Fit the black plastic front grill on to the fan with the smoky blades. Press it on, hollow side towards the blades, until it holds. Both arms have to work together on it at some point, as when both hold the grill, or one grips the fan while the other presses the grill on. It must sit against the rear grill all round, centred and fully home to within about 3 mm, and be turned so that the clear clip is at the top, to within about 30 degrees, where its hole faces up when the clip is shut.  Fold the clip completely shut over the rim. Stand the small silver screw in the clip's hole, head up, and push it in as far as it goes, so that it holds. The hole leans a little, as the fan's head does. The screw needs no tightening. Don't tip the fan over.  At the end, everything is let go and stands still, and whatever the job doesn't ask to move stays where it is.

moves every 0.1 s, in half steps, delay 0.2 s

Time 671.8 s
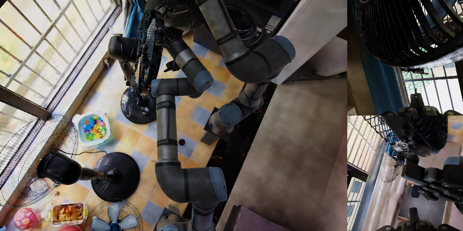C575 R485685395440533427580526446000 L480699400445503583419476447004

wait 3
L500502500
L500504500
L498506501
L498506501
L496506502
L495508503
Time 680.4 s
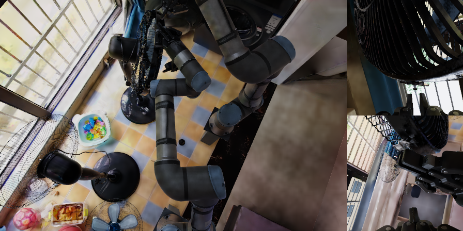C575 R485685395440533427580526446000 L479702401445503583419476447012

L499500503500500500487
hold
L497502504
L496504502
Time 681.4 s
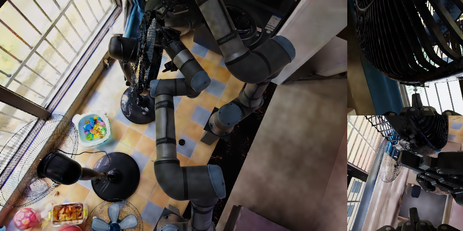C575 R485685395440533427580526446000 L478702402445503583419476447000

L498508501
L498508501
L498506501
L497504499
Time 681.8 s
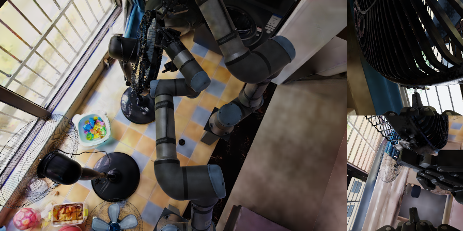C575 R485685395440533427580526446000 L478703402445503583419477447000

L497504499
L497504499
L498504501
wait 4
L497504499
L497504499
L497506499
L497504499
L497504499
L496504502
L496504502
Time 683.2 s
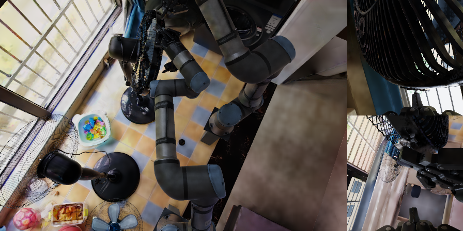C575 R485685395440533427580526446000 L478704402445503584418477447000

L496504502
L496504502
L496504502
L496504502
L496504502
L496504502
L498504501
L498504501
L498504501
L498498501
L500492500
R503498505 L506490490
R506498508 L513488481
R508496512 L521488470
R507496510 L521490475
R508496512500500500540 L524492471500500500540
R508496512500500500540 L521494470500500500540
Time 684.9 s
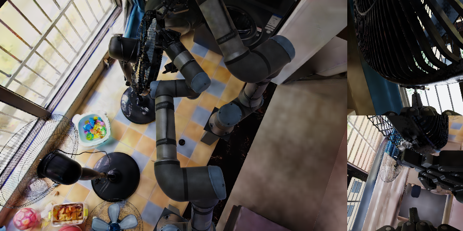C575 R486685396440533427580526446000 L479703400445504583419476447000

R510496511500500500540 L522496467500500500540
R510496513500500500540 L522496467500500500540
R510496511500500500540 L520496468502500499540
R507496510500500500538 L518496474502500499532
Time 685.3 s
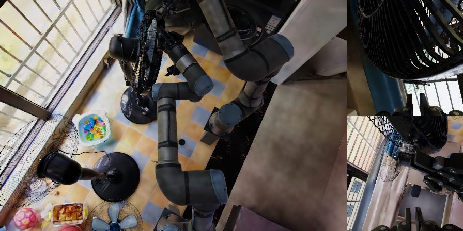C575 R487684397440533427580526446017 L481703397445504583419476447021

R507496510499500498524 L518496476502500499521
R506496508499500498521 L516496477502500499521
R506498508500500500515 L516496477500500500512
R506498508500500500505 L515496480
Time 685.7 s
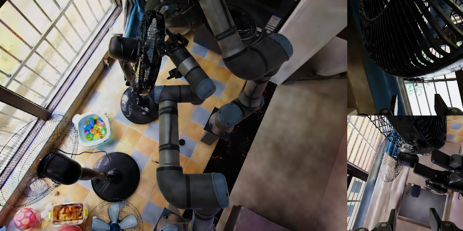C575 R488684398440533427580526446051 L483704394445504583419476447054

R506498508 L513496481
R505498506 L512496483
R505498506 L512496483
R503498505 L511496486
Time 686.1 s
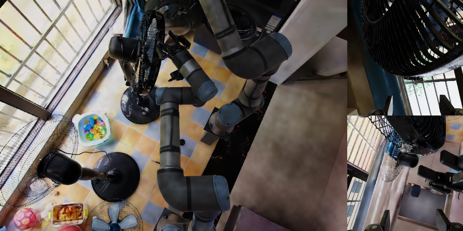C575 R488683399441533427580526446062 L484704391445504583419476447061

R503498505 L511496486
R502498504 L508494489
R502500504 L508494489
R502500504 L506494490
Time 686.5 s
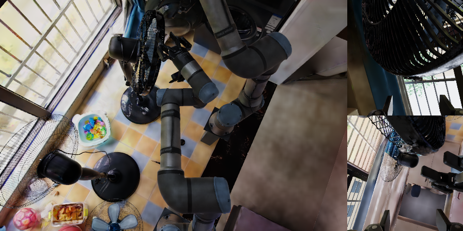C575 R489683399441533427580526446062 L485704390444504583419476447061

R502500504 L506494490
R504500503 L506494490
R504500503 L508494489
R504498503 L509494491
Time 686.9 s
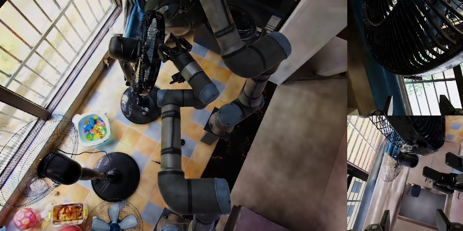C575 R489683400441533427580526446062 L486704389444504583419476447061

R502498504 L509496491
L509496491
R502498504 L506496490
L506494490
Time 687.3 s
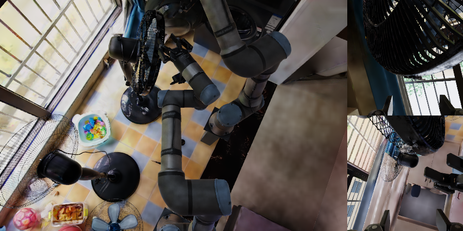C575 R489683400441533427580526446062 L486704388444504583419476447061

L506494490
L507494492
L506494493
L505494496
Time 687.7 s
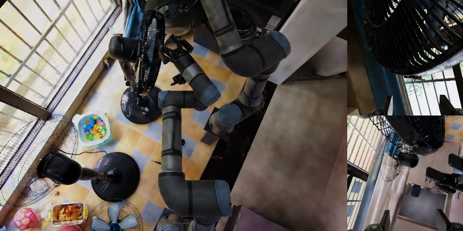C575 R490683400441533427580526446062 L487705387444504583419476447061

L505494496
L503494496
L504494498
L502496499
hold
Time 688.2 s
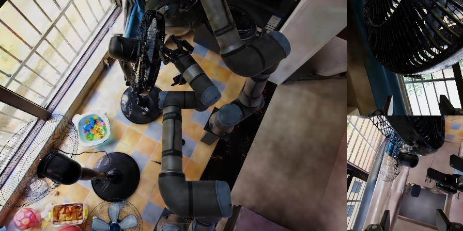C575 R490683401441533427580526446062 L487704387445504583419476447061

hold
hold
hold
hold
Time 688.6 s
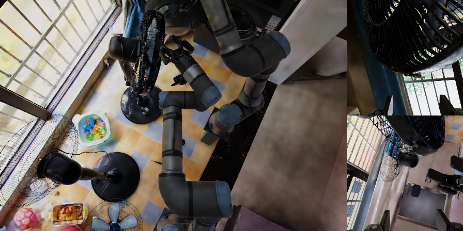C575 R490683401441533427580526446062 L488704387445504583419476447061

hold
hold
hold
hold
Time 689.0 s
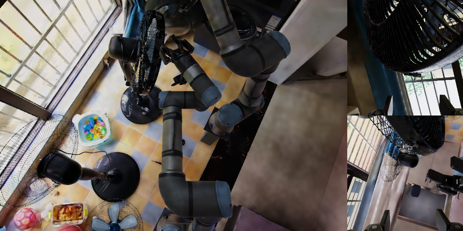C575 R490683401441533427580526446062 L488704387445504583419476447061

hold
hold
hold
hold
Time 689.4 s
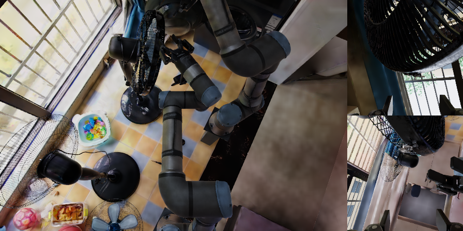C575 R490683401441533427580526446062 L488704387445504583419476447061

done
